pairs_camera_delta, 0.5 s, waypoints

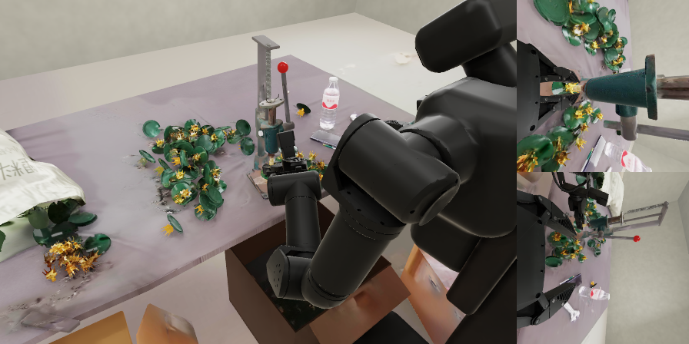R 332 -128 1079, -66 -24 71, 72 -44 53, 108. L 42 -18 1179, -29 -14 95, 94 -21 26, 26. Camera 815, 0 -77 -64

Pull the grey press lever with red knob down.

R: position x=-78 y=-81 z=-22 rotation rx=+0.4 ry=-8.0 rz=-6.4 grip=-22 | L: position x=+7 y=+3 z=-23 rotation rx=+0.3 ry=-0.1 rz=-0.1 grip=+28
